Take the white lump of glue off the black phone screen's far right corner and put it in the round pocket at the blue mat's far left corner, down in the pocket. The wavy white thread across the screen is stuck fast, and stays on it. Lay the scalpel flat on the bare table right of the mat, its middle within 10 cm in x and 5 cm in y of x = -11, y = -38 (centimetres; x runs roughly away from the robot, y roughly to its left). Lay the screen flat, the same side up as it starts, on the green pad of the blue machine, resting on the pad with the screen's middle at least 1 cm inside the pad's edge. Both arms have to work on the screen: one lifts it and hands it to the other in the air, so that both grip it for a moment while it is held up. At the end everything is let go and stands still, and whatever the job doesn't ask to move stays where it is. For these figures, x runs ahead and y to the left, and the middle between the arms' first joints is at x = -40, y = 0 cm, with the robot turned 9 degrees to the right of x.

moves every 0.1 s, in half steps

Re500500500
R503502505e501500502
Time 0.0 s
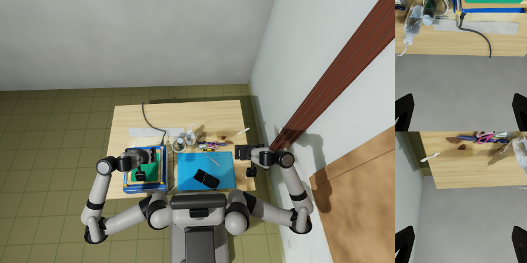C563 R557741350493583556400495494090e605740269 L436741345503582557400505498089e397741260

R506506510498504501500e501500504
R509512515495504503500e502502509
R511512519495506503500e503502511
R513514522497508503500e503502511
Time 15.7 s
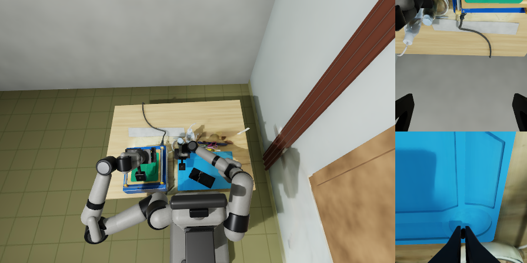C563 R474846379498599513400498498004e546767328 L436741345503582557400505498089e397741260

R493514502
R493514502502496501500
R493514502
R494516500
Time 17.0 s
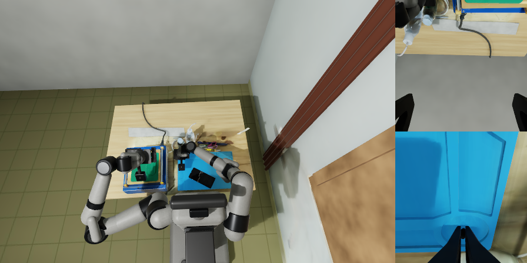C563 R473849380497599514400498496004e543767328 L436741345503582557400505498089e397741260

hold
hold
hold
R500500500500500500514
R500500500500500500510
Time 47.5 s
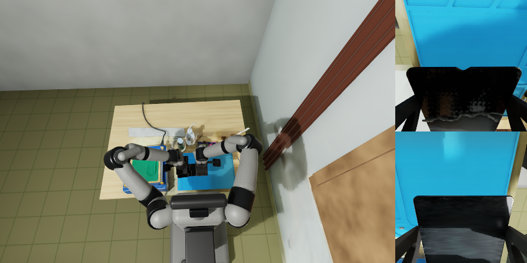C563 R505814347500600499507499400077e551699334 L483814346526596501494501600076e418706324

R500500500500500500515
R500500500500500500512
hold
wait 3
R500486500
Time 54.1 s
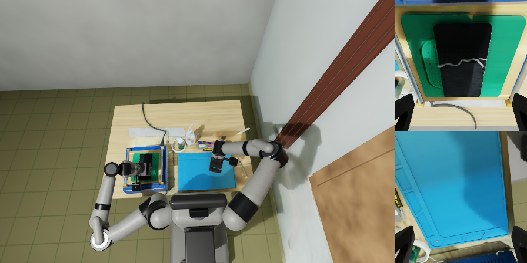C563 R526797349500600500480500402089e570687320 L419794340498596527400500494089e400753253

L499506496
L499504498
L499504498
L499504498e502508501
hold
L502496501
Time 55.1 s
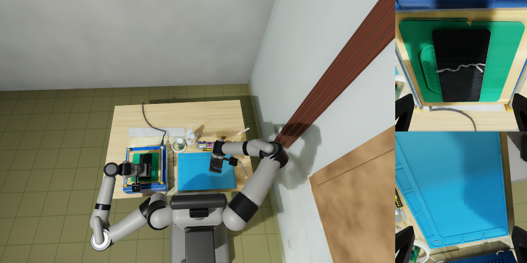C563 R526797349500600500480500402089e570687320 L419796339498597525400500494089e401753253

hold
hold
hold
hold
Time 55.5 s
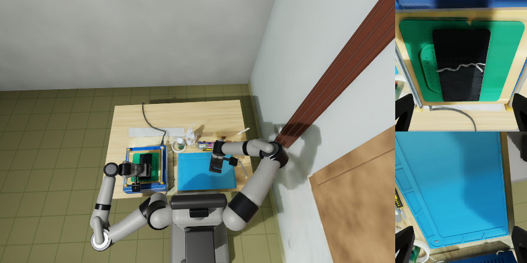C563 R526797349500600500480500402089e570687320 L419796339498597525400500494089e401753253

hold
hold
hold
hold
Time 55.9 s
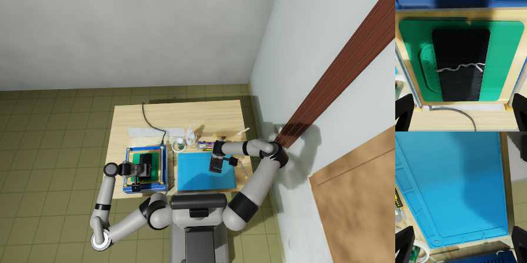C563 R526797349500600500480500402089e570687320 L419796339498597525400500494089e401753253

hold
hold
hold
hold
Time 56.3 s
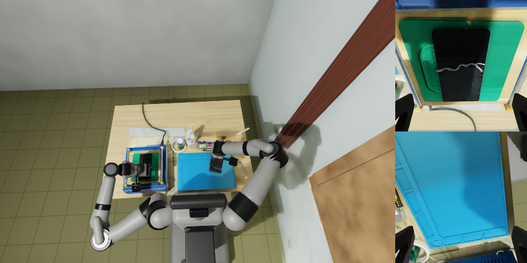C563 R526797349500600500480500402089e570687320 L419796339498597525400500494089e401753253

done
